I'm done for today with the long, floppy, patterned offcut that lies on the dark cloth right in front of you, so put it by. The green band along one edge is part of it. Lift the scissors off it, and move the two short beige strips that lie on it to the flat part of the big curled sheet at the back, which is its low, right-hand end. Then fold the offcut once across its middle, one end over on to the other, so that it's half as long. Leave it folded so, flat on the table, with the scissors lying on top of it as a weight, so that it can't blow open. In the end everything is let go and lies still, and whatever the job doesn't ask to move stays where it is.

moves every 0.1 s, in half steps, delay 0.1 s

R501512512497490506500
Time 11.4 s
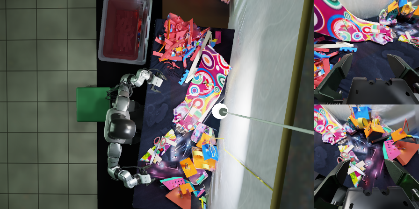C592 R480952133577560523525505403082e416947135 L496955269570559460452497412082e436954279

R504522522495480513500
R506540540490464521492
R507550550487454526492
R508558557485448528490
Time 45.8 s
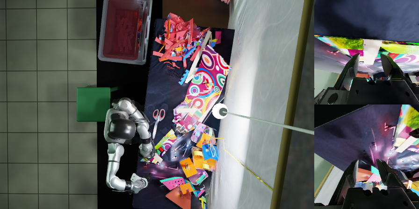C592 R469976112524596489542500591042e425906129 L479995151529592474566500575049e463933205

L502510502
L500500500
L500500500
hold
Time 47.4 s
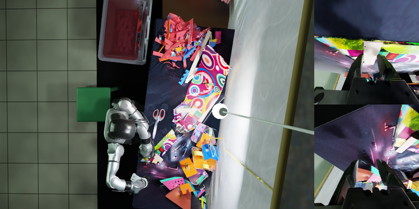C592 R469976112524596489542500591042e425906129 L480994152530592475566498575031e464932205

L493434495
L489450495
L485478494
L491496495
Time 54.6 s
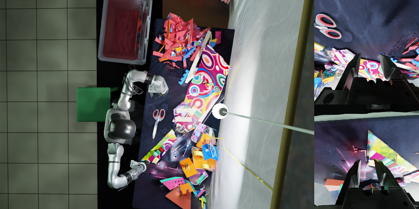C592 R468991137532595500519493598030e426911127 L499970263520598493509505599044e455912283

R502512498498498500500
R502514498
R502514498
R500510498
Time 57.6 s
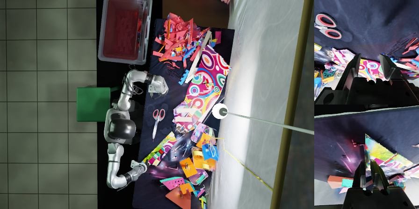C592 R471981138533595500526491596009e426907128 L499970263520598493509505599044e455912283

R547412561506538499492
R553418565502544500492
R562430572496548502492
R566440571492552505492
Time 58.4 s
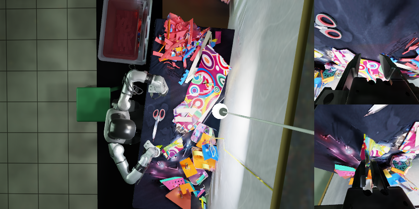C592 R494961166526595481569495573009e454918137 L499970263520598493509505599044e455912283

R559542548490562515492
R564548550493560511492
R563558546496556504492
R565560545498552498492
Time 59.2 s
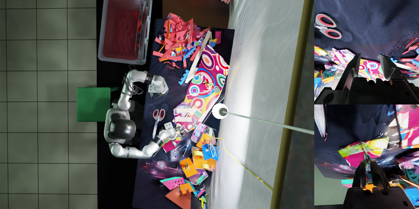C592 R513983184508594468596502529009e472927173 L499970263520598493509505599044e455912283

R503556508504512498492
R490558501502510504492
R504522498
R515494494499504492492
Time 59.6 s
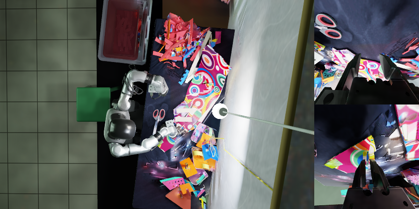C592 R511993186504595470597503524009e470933180 L499970263520598493509505599044e455912283

R514488497499502494492
R510488503
R510488503
R510488501
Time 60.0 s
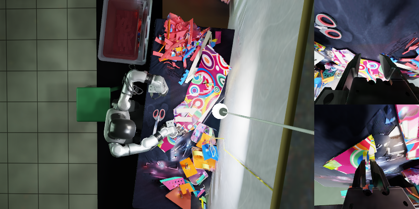C592 R512993185505595470597502523009e470933181 L499970263520598493509505599044e455912283

R508490501
R506492501
R504496500
hold
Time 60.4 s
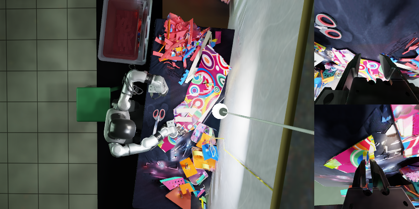C592 R513992185507595470597501523009e470932181 L499970263520598493509505599044e455912283

hold
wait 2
R500500502500498500516
R500500502500498500516
R500500502500500500512
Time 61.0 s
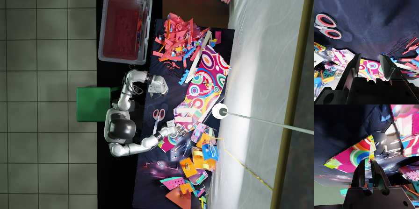C592 R513992185507595470597500523022e470932181 L499970263520598493509505599044e455912283

R498500500
hold
hold
hold
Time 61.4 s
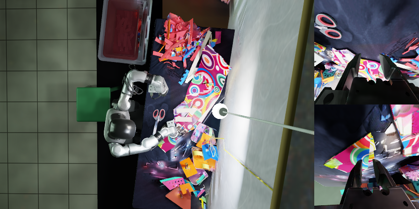C592 R513992185507595470597500524023e470932180 L499970263520598493509505599044e455912283

R500484500500500498500
R500468500502500496500
R489452511508502495500
R476446521514506497500
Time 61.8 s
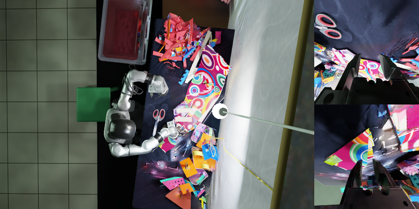C592 R513988184509595470597498523023e471930177 L499970263520598493509505599044e455912283

R448458542528516503511
R426474560539524508511
R415486569547528509514
R415490569549530509509e494508462
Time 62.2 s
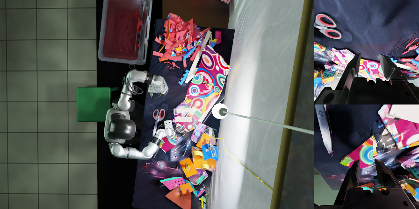C592 R503982191504599486600497509037e472926168 L499970263520598493509505599044e455912283

R419490567551532505512e490526465
R417492567551532505508
R426504562546530499508
R440510557544528495500
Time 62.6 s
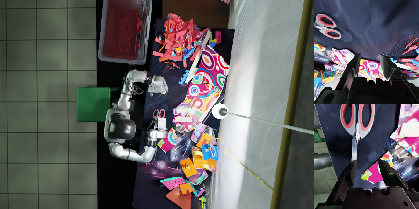C592 R488983201500599513599502489050e469933162 L499970263520598493509505599044e455912283

R459518545533522492500
R477520531525518491500
R490508521513510495500
R494498515508504497500
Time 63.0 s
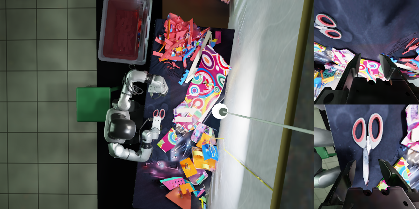C592 R483988206505596527598501478052e465943161 L499970263520598493509505599044e455912283

R495494511
R494496505
R498496504
R500494504
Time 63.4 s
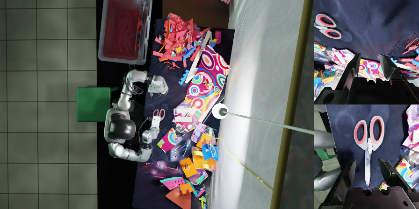C592 R482987207506596528598501478052e465943161 L499970263520598493509505599044e455912283

R500496504
R498498504
hold
hold
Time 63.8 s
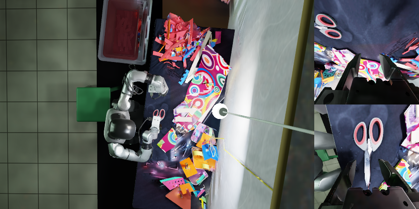C592 R482987207506596529598500478052e465943161 L499970263520598493509505599044e455912283

hold
R500506500502500500494
R500510500502500500494
R504514500
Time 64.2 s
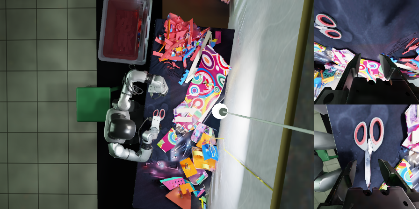C592 R482988208506595530598501478047e464943160 L499970263520598493509505599044e455912283

R504516498502498500500
R506514495
R506512497500500498494
R506514497500500498494
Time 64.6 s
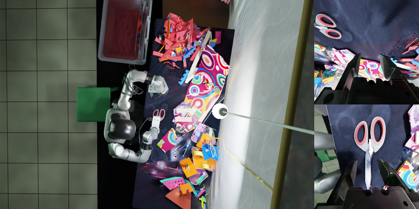C592 R482990208505595531598502479044e463944159 L499970263520598493509505599044e455912283

R508516497
R508518497e501494492
R508514495e503490494
R498514498502500502500
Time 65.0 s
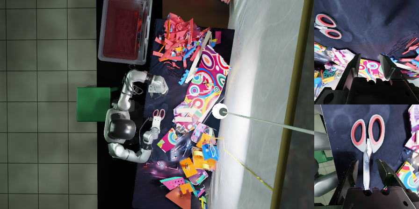C592 R483992207506595531598500479041e463944159 L499970263520598493509505599044e455912283

R498514500
R502516498
R502516498500500500500
R502512498
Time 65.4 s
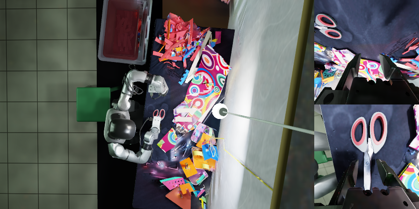C592 R482994208505594533598502479041e463944158 L499970263520598493509505599044e455912283

R502512496
R506512495
R506514495
R506514495
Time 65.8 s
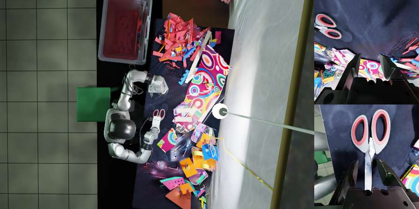C592 R482996208505594533598503479041e462944158 L499970263520598493509505599044e455912283

R504514498
R500500500500500500500
R500500500
hold
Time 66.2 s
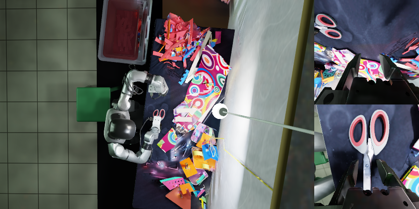C592 R483996208506594534598502479041e462945158 L499970263520598493509505599044e455912283

hold
hold
R502498498
R502498498500500498460
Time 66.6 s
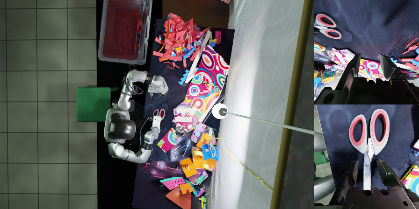C592 R483996208505594534598502479041e462945158 L499970263520598493509505599044e455912283

R500498500500500498460
R500498500502500498474
R500500500502500500478
R500500502502500500478
